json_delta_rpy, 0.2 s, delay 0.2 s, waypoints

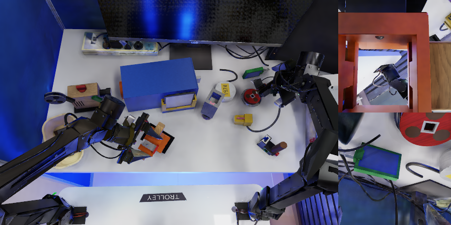R 440 -366 108, 61 22 -76, -51 84 -16, 82. L 186 21 124, -15 -79 -59, 70 -51 51, 62. Camera 7 -2 856, 37 -3 -93, -2 -100 3

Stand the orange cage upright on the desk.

{"right": {"position": {"x": 25.9, "y": -5.5, "z": -17.7}, "rotation": {"roll": 5.7, "pitch": 7.8, "yaw": -16.9}, "grip": 0.99}, "left": {"position": {"x": 16.8, "y": -24.2, "z": 6.7}, "rotation": {"roll": -0.3, "pitch": 16.6, "yaw": 7.4}, "grip": 0.24}}
